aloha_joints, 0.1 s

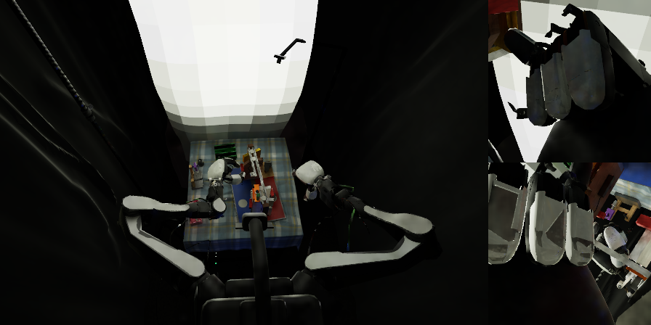R joints -42 -25 39 7 25 -65, 381 -226 125, -5 46 -89, -93 -34 -12, 83, tips 37 130 72, 41 20 87, 26 79 3, 39 82 -12, 57 74 -22. L joints 32 -68 40 108 76 -110, 450 28 151, 40 -89 -22, 91 41 0, 26, tips 23 -98 80, 24 -51 84, 19 -76 14, 35 -76 4, 52 -75 -7. Camera -126 46 1162, 52 -3 -85, -4 -100 1
[0.552, -1.179, 0.706, 1.877, 1.322, -1.926, 0.27, 0.023, -0.098, 0.080, 0.024, -0.051, 0.084, 0.019, -0.076, 0.014, 0.035, -0.076, 0.004, 0.052, -0.075, -0.007, -0.738, -0.441, 0.684, 0.117, 0.434, -1.141, 0.90, 0.037, 0.130, 0.072, 0.041, 0.020, 0.087, 0.026, 0.079, 0.003, 0.039, 0.082, -0.012, 0.057, 0.074, -0.022]

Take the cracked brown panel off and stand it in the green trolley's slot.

[0.530, -1.203, 0.792, 1.871, 1.248, -1.931, 0.34, 0.023, -0.098, 0.080, 0.024, -0.051, 0.084, 0.019, -0.076, 0.014, 0.035, -0.076, 0.004, 0.052, -0.075, -0.007, -0.738, -0.440, 0.683, 0.118, 0.434, -1.141, 0.95, 0.037, 0.130, 0.072, 0.041, 0.021, 0.087, 0.026, 0.079, 0.003, 0.039, 0.082, -0.012, 0.057, 0.074, -0.022]
